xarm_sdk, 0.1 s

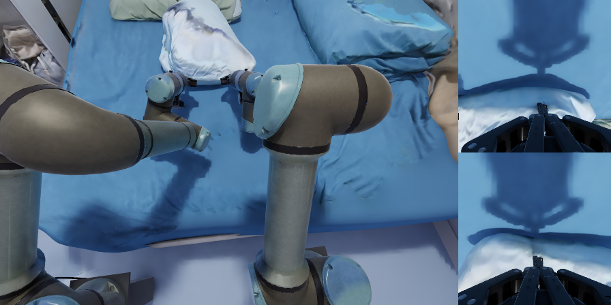R 781 -157 59, 76 17 -63, -21 98 0, 0. L 764 33 73, 75 -19 -64, 24 97 0, 0. Camera 84 -18 759, 43 -12 -89, -12 -99 7
right.set_servo_cartesian([781.1, -157.3, 59.0, 179.8, 51.1, -167.9])
right.set_gripper_position(1)
left.set_servo_cartesian([764.4, 33.0, 72.9, -179.7, 50.4, 166.1])
left.set_gripper_position(0)

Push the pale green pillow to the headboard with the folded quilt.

right.set_servo_cartesian([783.2, -156.4, 58.3, 179.7, 51.1, -168.0])
right.set_gripper_position(4)
left.set_servo_cartesian([766.6, 32.7, 72.8, -179.7, 50.4, 166.1])
